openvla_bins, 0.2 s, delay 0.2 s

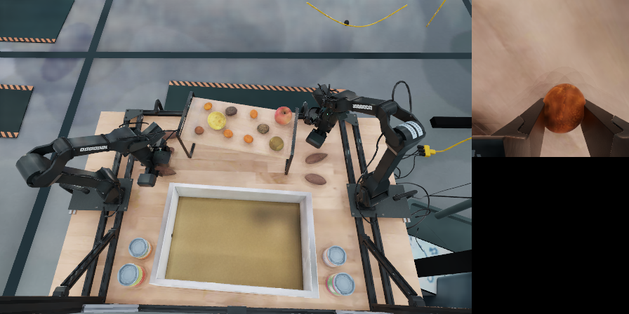R 336 -86 1142, -6 41 91, 57 -73 37, 23. L -286 52 1072, 25 48 84, 14 -88 46, 39. Camera 1013, 0 -45 -89

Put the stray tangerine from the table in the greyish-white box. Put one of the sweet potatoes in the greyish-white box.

118 154 93 120 126 128 53 137 126 95 127 114 124 101
